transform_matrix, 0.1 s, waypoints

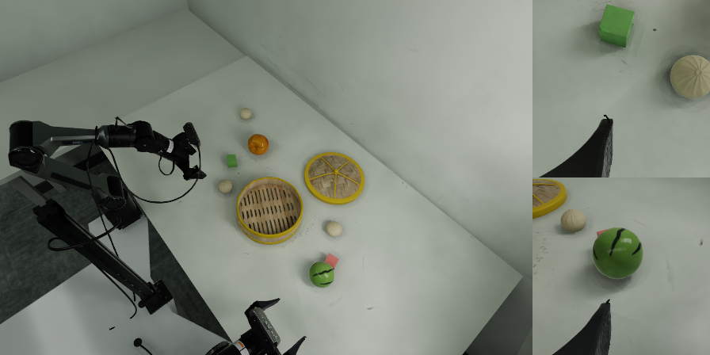R 172 -311 127, 92 -7 -38, -9 -100 -3, 100. L 258 225 140, 50 -13 -86, -26 -97 0, 100. Camera 45 -385 977, 35 42 -84, 77 -64 0
right matrix: 0.376 -0.087 0.923 0.172 -0.064 -0.996 -0.068 -0.311 0.924 -0.033 -0.380 0.127; gripper: 0.100
left matrix: 0.826 -0.260 0.500 0.258 -0.224 -0.966 -0.133 0.225 0.518 -0.002 -0.856 0.140; gripper: 0.100

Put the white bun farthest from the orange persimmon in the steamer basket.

left matrix: 0.862 -0.351 0.366 0.276 -0.323 -0.936 -0.136 0.198 0.390 -0.001 -0.921 0.114
